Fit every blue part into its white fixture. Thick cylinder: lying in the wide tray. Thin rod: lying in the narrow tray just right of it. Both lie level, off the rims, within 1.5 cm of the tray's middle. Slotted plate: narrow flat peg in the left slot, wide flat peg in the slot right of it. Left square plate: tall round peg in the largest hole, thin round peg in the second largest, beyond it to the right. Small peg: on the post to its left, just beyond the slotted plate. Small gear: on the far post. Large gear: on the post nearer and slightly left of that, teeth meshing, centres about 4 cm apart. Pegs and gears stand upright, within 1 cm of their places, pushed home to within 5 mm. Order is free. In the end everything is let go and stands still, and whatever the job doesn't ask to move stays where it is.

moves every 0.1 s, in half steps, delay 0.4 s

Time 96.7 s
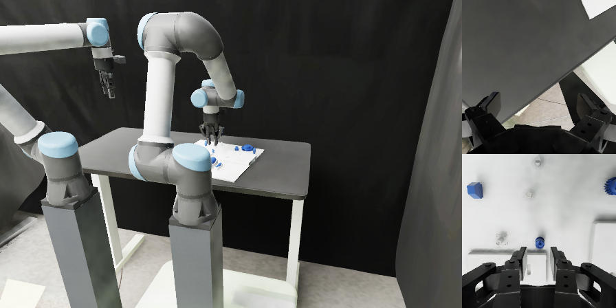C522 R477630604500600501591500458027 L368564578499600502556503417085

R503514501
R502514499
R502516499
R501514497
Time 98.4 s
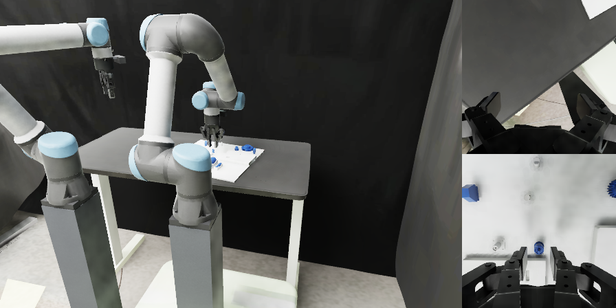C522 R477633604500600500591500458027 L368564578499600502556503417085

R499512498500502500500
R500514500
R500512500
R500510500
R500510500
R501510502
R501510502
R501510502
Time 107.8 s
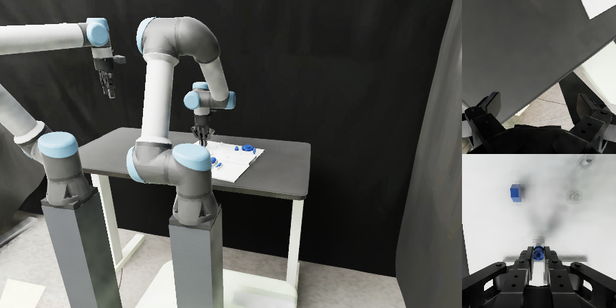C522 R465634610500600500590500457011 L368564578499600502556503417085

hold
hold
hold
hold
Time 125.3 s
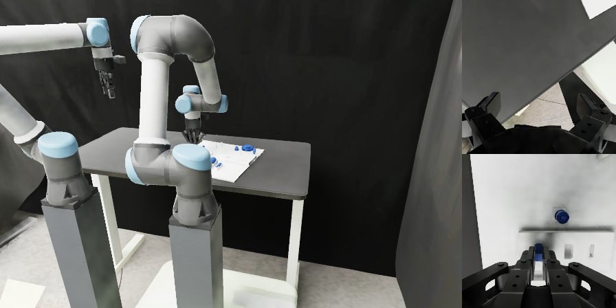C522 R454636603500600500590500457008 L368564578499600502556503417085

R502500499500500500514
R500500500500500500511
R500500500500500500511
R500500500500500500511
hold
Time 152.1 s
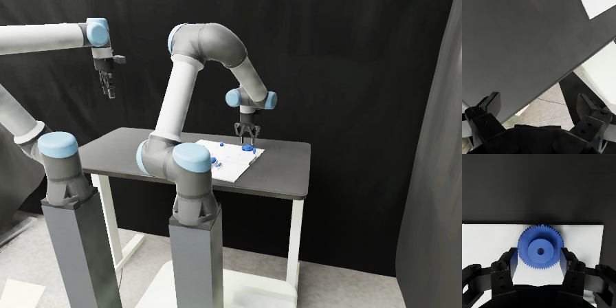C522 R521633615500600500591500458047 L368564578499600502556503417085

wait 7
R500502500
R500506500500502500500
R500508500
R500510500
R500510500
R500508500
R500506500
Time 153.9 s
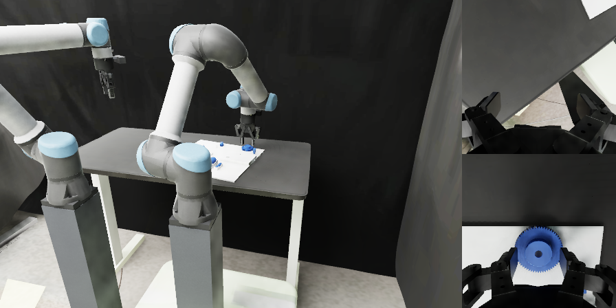C522 R522635614500600500590500457047 L368564578499600502556503417085

R500508500
R500508500
R500508500
R500504500
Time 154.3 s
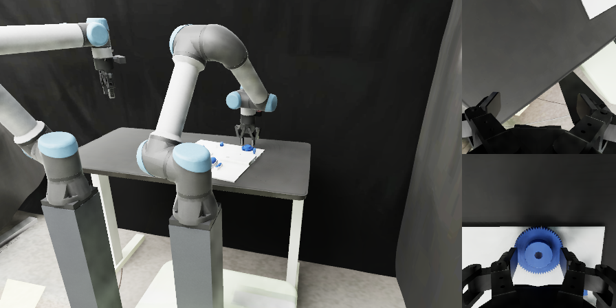C522 R522636614500600500590500457047 L368564578499600502556503417085

hold
hold
hold
R500498500500500500460
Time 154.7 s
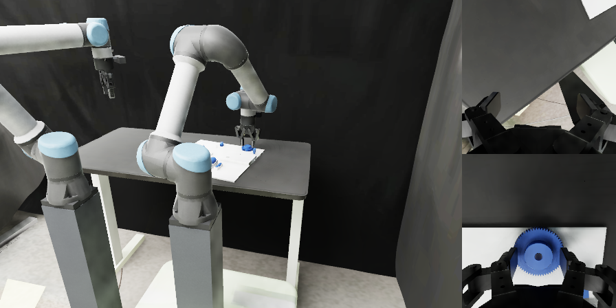C522 R522637614500600500590500457047 L368564578499600502556503417085

R500498500500500500460
R500498500500500500460
hold
R500498500500500500467
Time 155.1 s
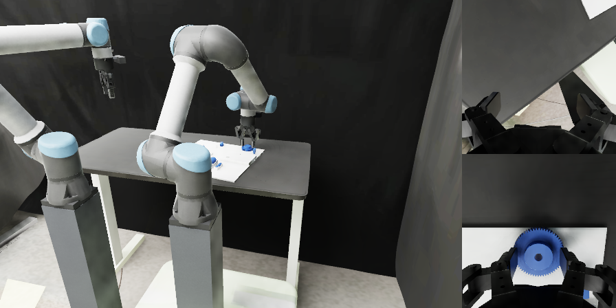C522 R522637614500600500590500457047 L368564578499600502556503417085

R500498500500500500469
R500498500500500500469
R500498500500500500469
hold
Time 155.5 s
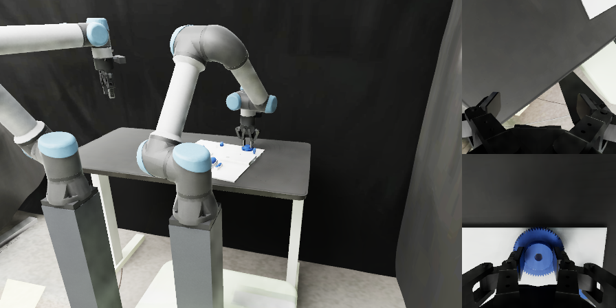C522 R522637614500600500590500457031 L368564578499600502556503417085

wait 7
R500492500
R498484501
R494478502
R490474503
R481472506
R471470509
R468472510
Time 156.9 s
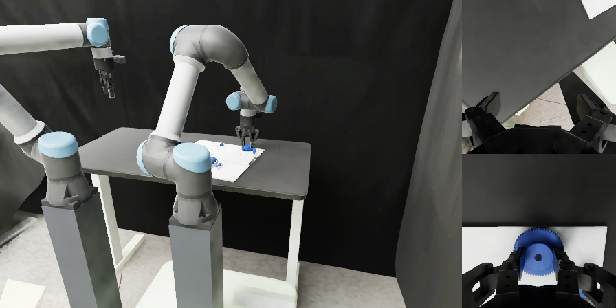C522 R521637614499600499590500457031 L368564578499600502556503417085

R462474512
R459476511
R456478512
R453478511
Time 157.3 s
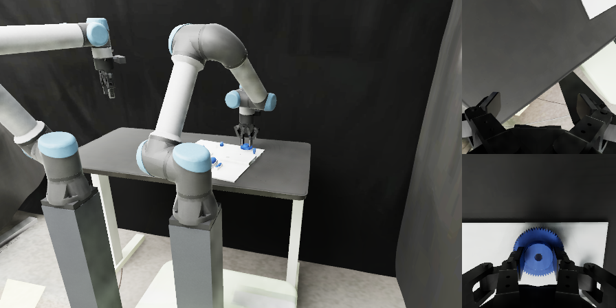C522 R519634614499600499590500457031 L368564578499600502556503417085

R451480509
R461484508
R459486509
R459486509
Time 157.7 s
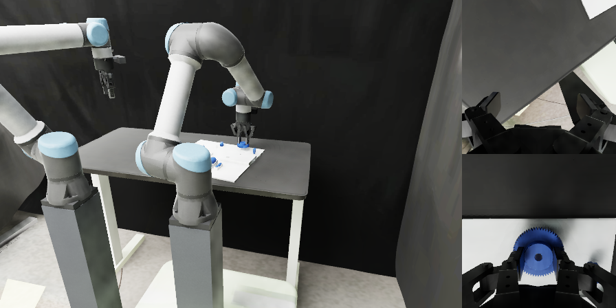C522 R515632615500600499590500457031 L368564578499600502556503417085

R454488508
R452486509
R450486507
R448486508
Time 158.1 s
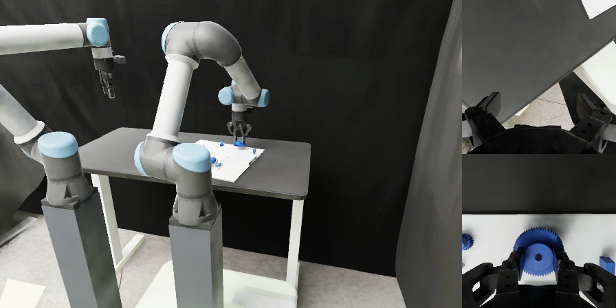C522 R509631616500600499590500457031 L368564578499600502556503417085

R448486508
R454488508
R454490508
R454490508
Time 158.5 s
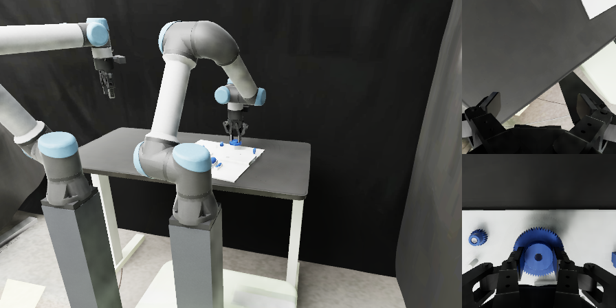C522 R505630617500600499590500457031 L368564578499600502556503417085

R452492509
R450492507
R448492508
R448492508
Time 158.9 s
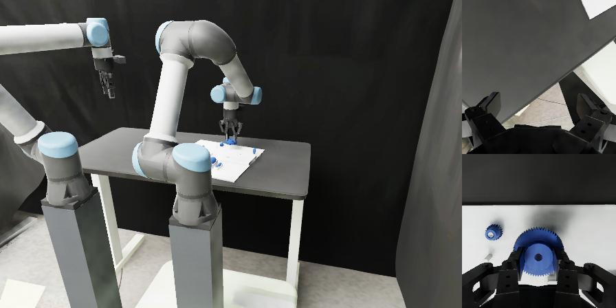C522 R499629618500600499590500457031 L368564578499600502556503417085

R450492507
R458492507
R463492508
R464494507
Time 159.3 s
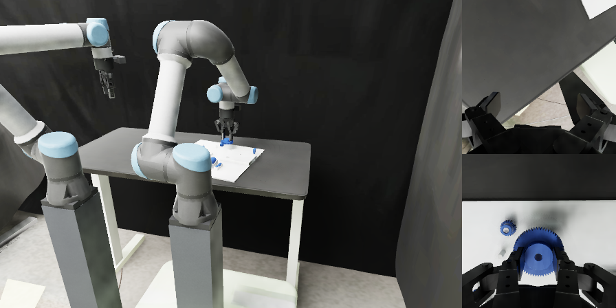C522 R494629618500600499590500457031 L368564578499600502556503417085

R466494506
R469494508
R471494507
R473494507
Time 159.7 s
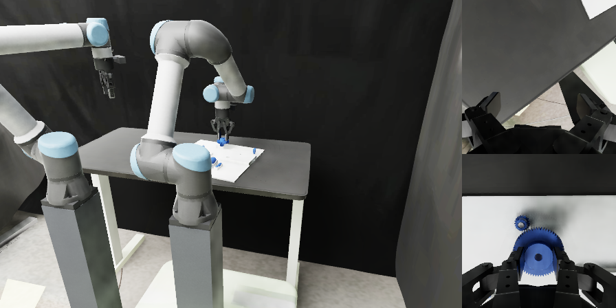C522 R489629619500600499590500457031 L368564578499600502556503417085

R475494508
R479494507
R481496506
R483498507
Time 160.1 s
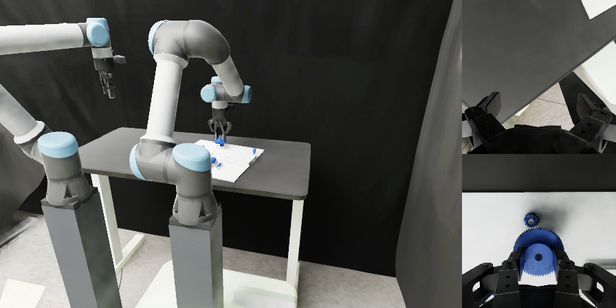C522 R486629619500600499590500457031 L368564578499600502556503417085

R483498507
R485498507
R487500506
R489502506
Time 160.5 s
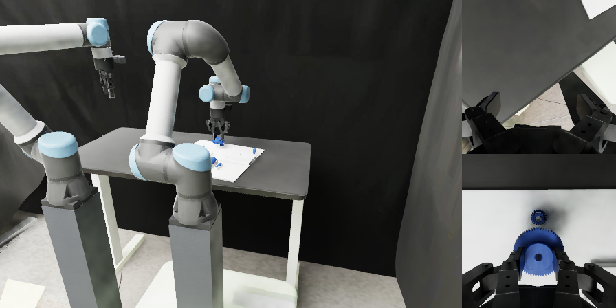C522 R483629619500600499590500457031 L368564578499600502556503417085

R494504506
R493506504
R495508504
R495508504
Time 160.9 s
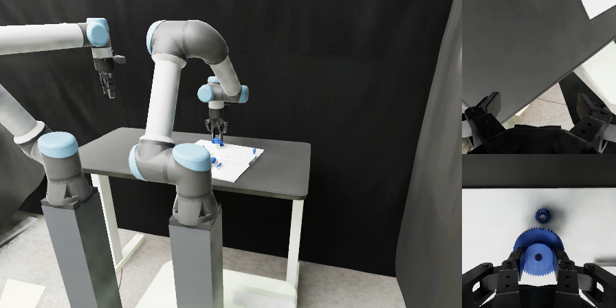C522 R482629620500600499590500457031 L368564578499600502556503417085

R497510503
R496512501
R496510501
R496510501
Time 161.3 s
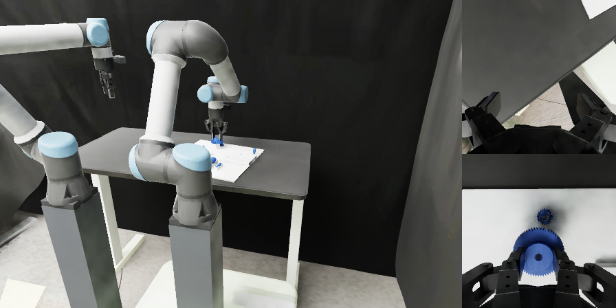C522 R482629620500600500590500457031 L368564578499600502556503417085

R496510501
R496512501
R496512501
R496510499
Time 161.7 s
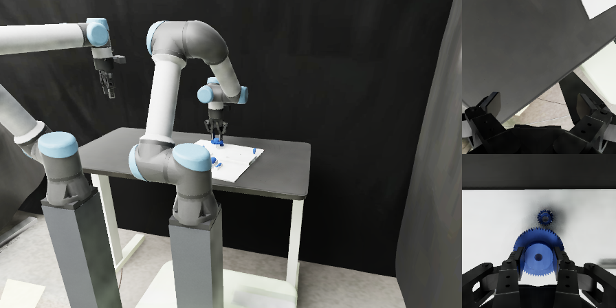C522 R482630620500600500590500457031 L368564578499600502556503417085

R496508499
R496506499
R496506501
R496504501
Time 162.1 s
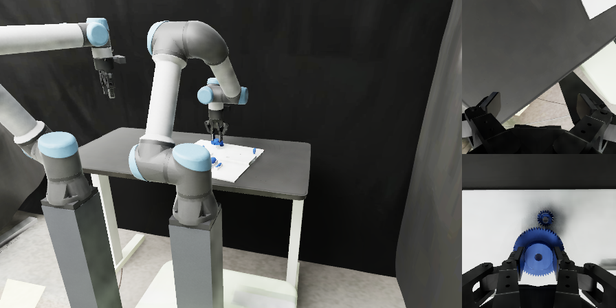C522 R482631620500600500590500457031 L368564578499600502556503417085

R496504501
R496502501
hold
hold
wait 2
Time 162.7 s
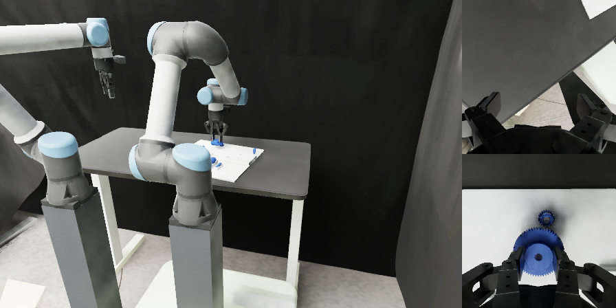C522 R481631620500600500590500457031 L368564578499600502556503417085

hold
R502500499
R502502499
R502504499
R502506499
R501508497
R501510497
R501510497
R502510499
R502508499
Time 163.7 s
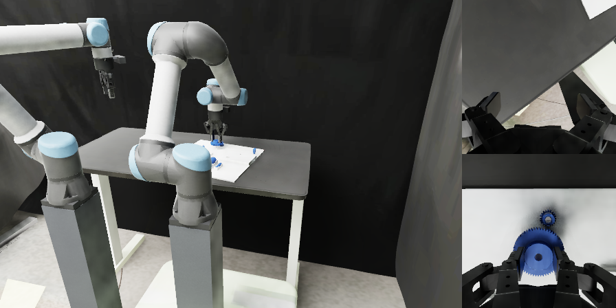C522 R481632621500600500590500457031 L368564578499600502556503417085

R502506499
R502504499
hold
hold
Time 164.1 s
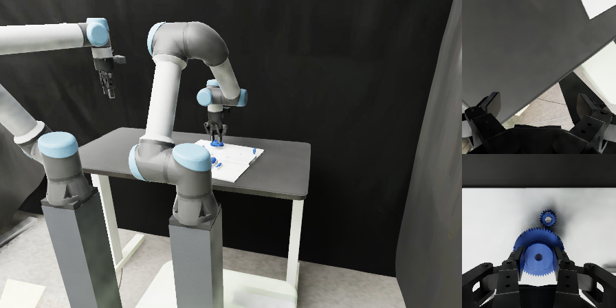C522 R481633620500600500590500457031 L368564578499600502556503417085

hold
R502502499500498500490
R500502500
R500504500
R500506500
R500506500
R500506500
R500506500
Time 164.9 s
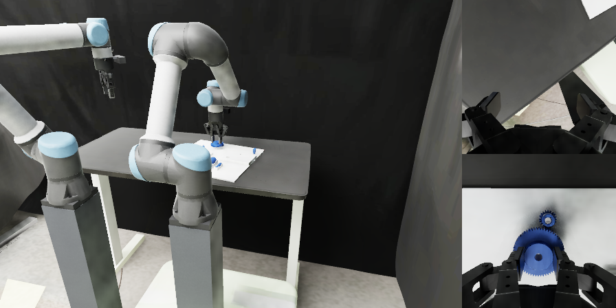C522 R481633620500600500591500458031 L368564578499600502556503417085

R500506500
R500506500
R500506500
R500504500
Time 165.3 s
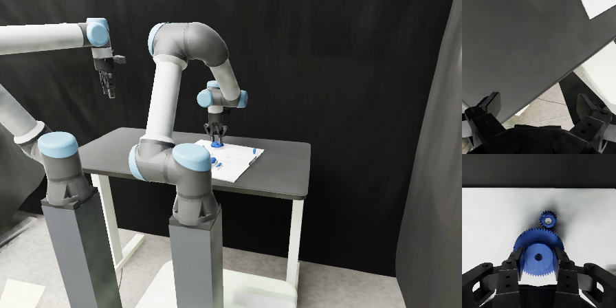C522 R481634620500600500591500458031 L368564578499600502556503417085

hold
hold
hold
hold
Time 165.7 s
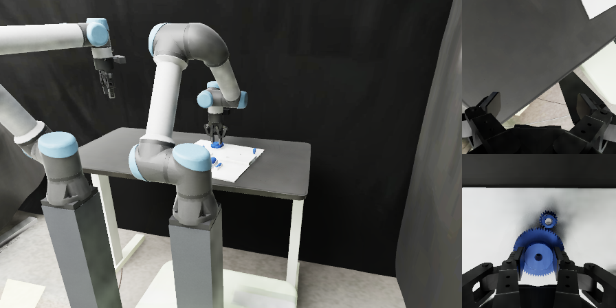C522 R481635620500600500591500458031 L368564578499600502556503417085

R500502500
R500504500
R500506500
R500508500
R500508500
R500508500
R500508500
R500508500
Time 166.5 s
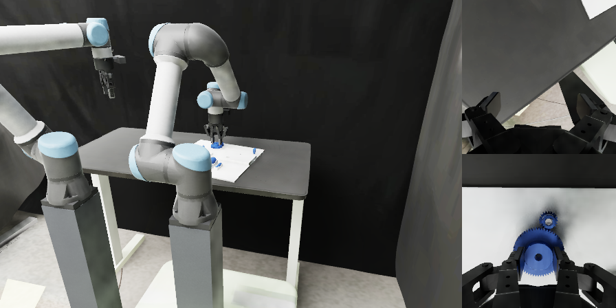C522 R481636620500600500591500458031 L368564578499600502556503417085

R500506500
hold
hold
hold
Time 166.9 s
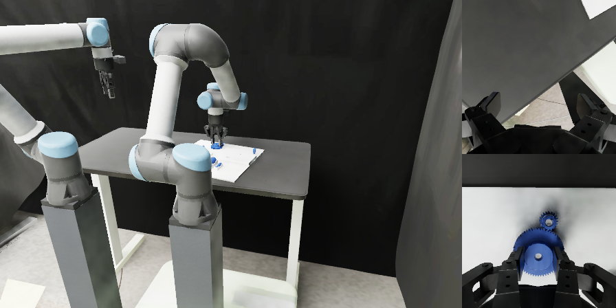C522 R481637620500600500591500458031 L368564578499600502556503417085

hold
R500500500500500500514
R500500500500500500512
R500500500500500500512
R500500500500500500512
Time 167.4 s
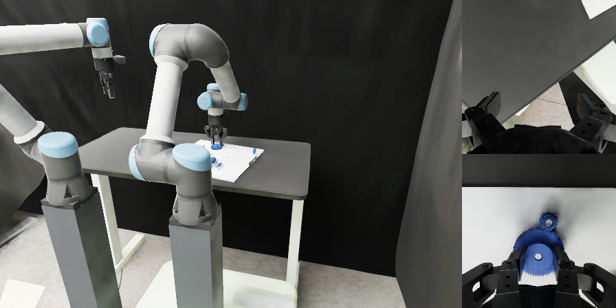C522 R481637620500600500591500458031 L368564578499600502556503417085

R500500500500500500508
hold
hold
hold
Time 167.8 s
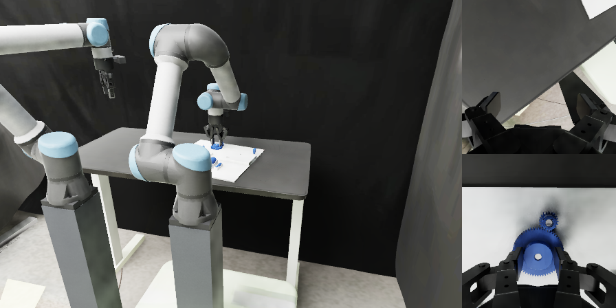C522 R481637620500600500591500458043 L368564578499600502556503417085

R501486502
R501474502
R506472498
R514468498
R523470495500498500482
R533472492502498499482
R538474488502496499482
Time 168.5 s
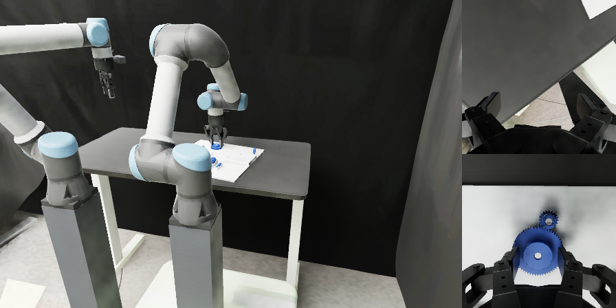C522 R481637620500600499591500458043 L368564578499600502556503417085

R542476487
R543478484
R545482484
R545484484
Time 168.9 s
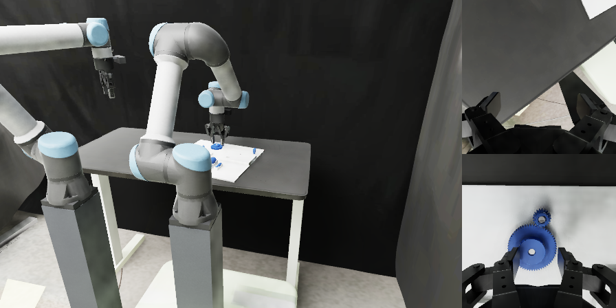C522 R484634619500600499591500459029 L368564578499600502556503417085

R546484481500498500500
R546484481
R546484481500496500500
R546484481
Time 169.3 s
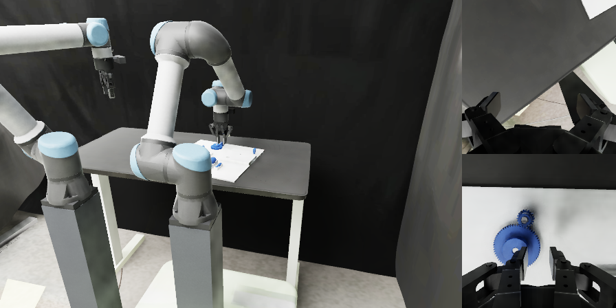C522 R489633617500600499591500459025 L368564578499600502556503417085

R546486481
R535488485
R535488485
R537488484502498499500
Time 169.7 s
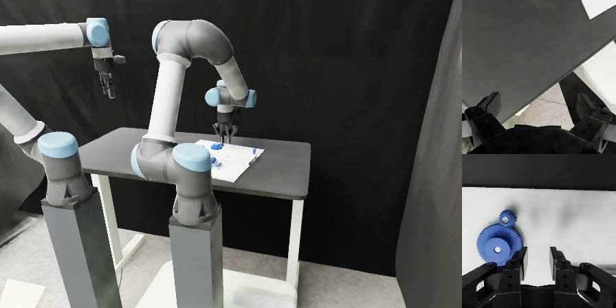C522 R494632615499600499592500460025 L368564578499600502556503417085

R539488484
R543488482
R545488484502496499500
R547488483
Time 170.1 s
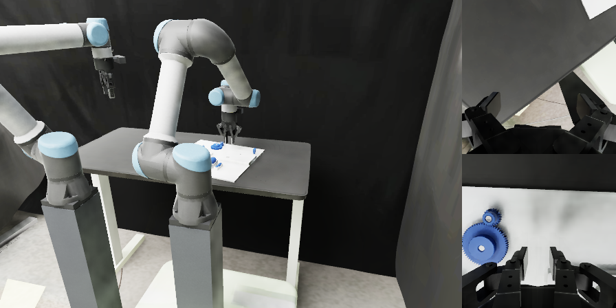C522 R500631612499600499592500461025 L368564578499600502556503417085

R547488483
R546488481
R538488486
R538490486
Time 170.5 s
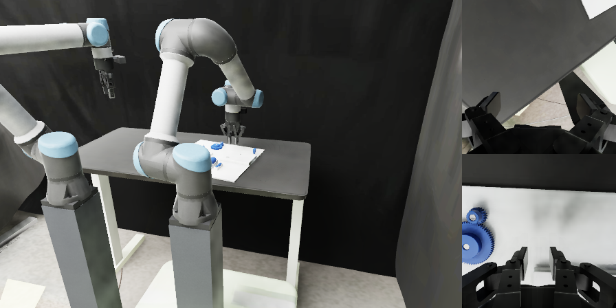C522 R504631610499600499592500462025 L368564578499600502556503417085

R538490486502498499500
R541490485
R543490482
R545490482502496499500
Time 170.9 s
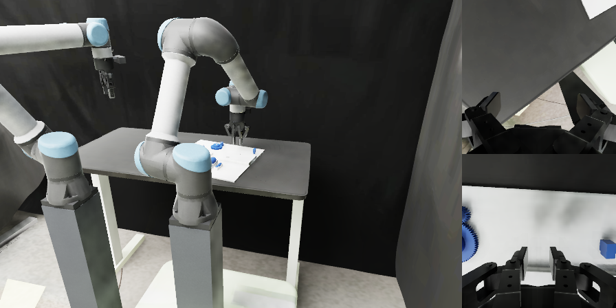C522 R509631608499600499593500463025 L368564578499600502556503417085

R545490482
R545490484
R543490484
R538492486
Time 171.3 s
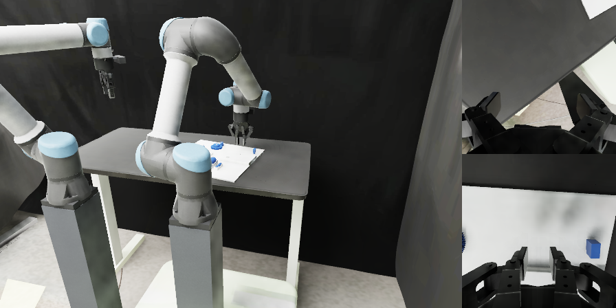C522 R514631606499600499593500463025 L368564578499600502556503417085

R534492487
R530492488502498499500
R528492489
R527494492
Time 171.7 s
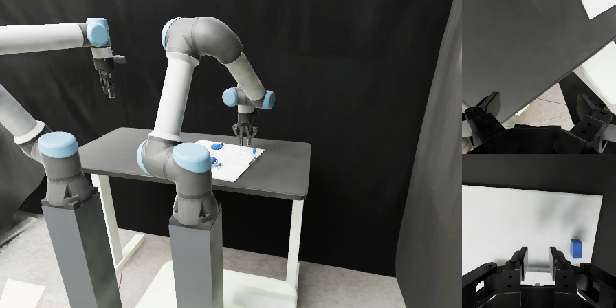C522 R519631604499600499593500464025 L368564578499600502556503417085

R525494492
R523494493
R521494493
R519494494502498499500
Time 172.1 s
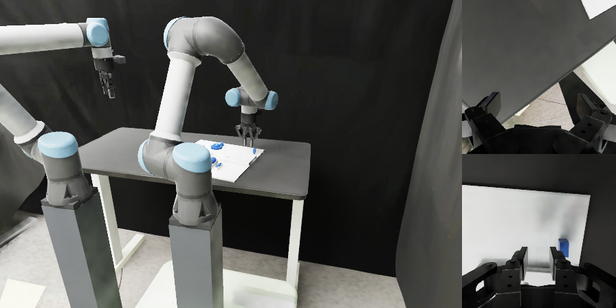C522 R523631602499600499594500465025 L368564578499600502556503417085

R517494495
R515494495
R513494496
R511494496
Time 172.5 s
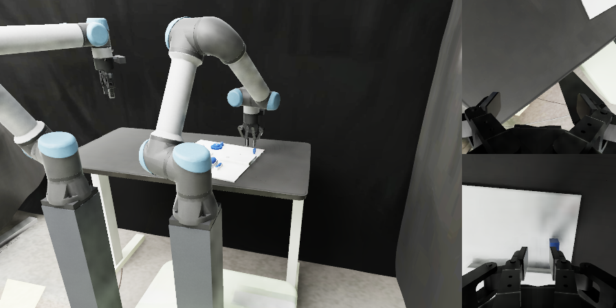C522 R525631601499600499594500465025 L368564578499600502556503417085

R510496497
R510496499
R508496500
R508496500
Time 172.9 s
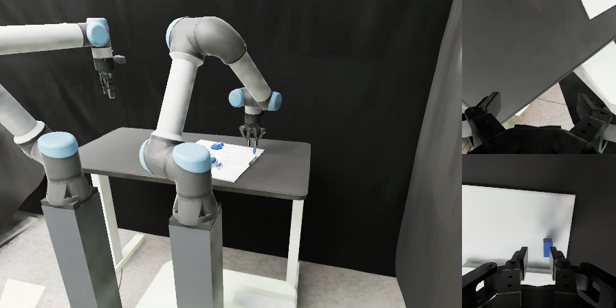C522 R527631600499600499594500466025 L368564578499600502556503417085

R508496500
R508498498
R508498498
R506500498
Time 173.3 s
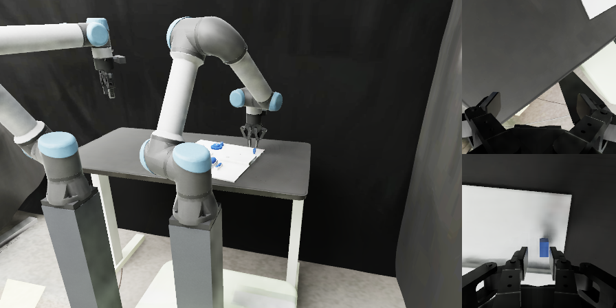C522 R528631600499600499594500466025 L368564578499600502556503417085

R504502501
R504504501
R503506501
R502504499
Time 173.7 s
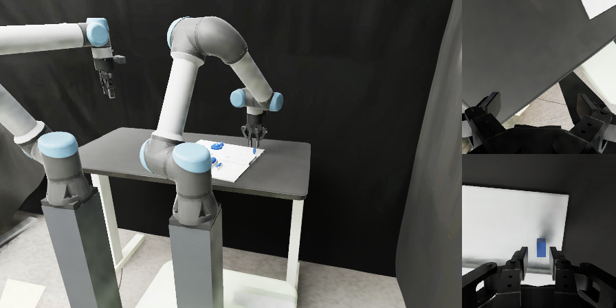C522 R529631599499600500594500466025 L368564578499600502556503417085

R500504500
hold
hold
hold
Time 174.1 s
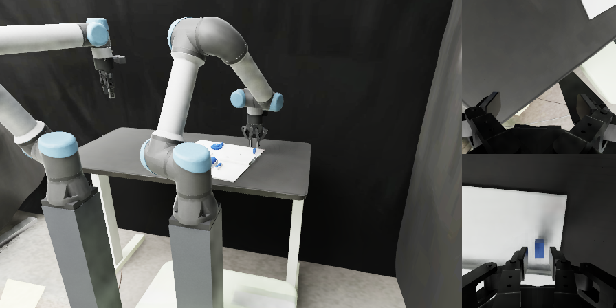C522 R529631599500600500594500466025 L368564578499600502556503417085

hold
R500504500
R500506500500498500500
R502510499
R502510499
R502512499
R500510500
R500508500
R500508500
